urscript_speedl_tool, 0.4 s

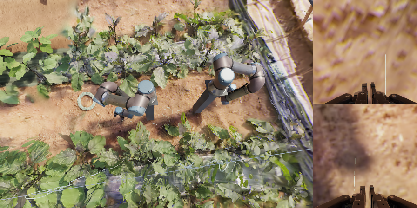R -393 1935 449, 0 100 0, 10 0 99, 9. L 836 1933 710, 0 100 0, 55 0 -84, 8. Camera 2102, 0 95 30, 100 0 0

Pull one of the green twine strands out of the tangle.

speedl(in_tool([-0.004, -0.012, 0.003, 0.00, 0.00, 0.00]), a=5) # right
rq_move(229) # right
speedl(in_tool([-0.012, 0.046, 0.007, 0.00, 0.00, 0.00]), a=5) # left
rq_move(230) # left
